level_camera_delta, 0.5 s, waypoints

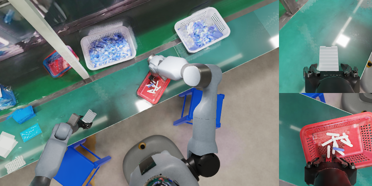R 96 1265 388, -2 100 1, -71 0 -71, 18. L -360 1295 106, 18 94 29, 85 0 -53, 79. Camera 1303, 0 98 22, 100 0 0

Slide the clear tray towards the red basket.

R497520500498500499499 L504491502500501499481
